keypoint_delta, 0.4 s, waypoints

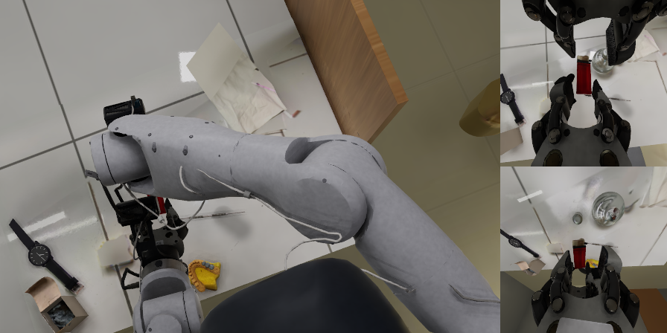R -174 1120 197, -2 100 5, 96 0 28, 52. L -171 1141 138, -20 59 79, 97 -1 24, 31. Camera 1265, 0 98 19, 100 0 0

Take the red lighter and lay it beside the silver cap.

R550501518522500502475499499 L489508501475501491534500507
